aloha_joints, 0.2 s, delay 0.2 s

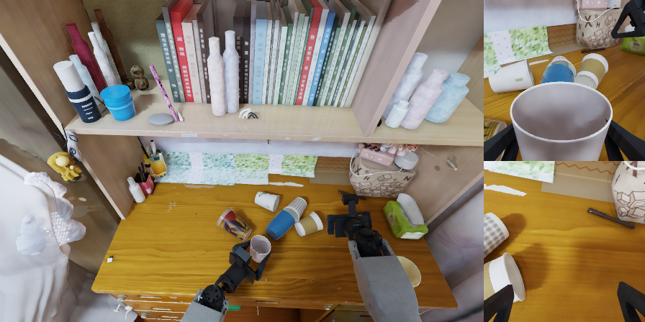R joints 6 -9 -1 97 -1 -39 -1, 593 -299 134, 78 -10 -61, -1 -99 15, 89. L joints -12 9 -19 -85 3 -14 23, 492 -2 97, 74 -67 -9, -67 -74 1, 70. Torso joints -170. Base. Camera 155 60 872, 69 -1 -72, 0 -100 0
[-0.212, 0.155, -0.324, -1.486, 0.047, -0.249, 0.402, 0.78, 0.110, -0.151, -0.011, 1.691, -0.011, -0.683, -0.019, 0.99, -0.170, 0.000, 0.000, 0.000]

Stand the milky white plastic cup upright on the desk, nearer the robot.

[-0.191, 0.148, -0.327, -1.396, 0.043, -0.313, 0.402, 0.76, 0.110, -0.151, -0.011, 1.691, -0.011, -0.683, -0.019, 0.99, -0.170, 0.000, 0.000, 0.000]
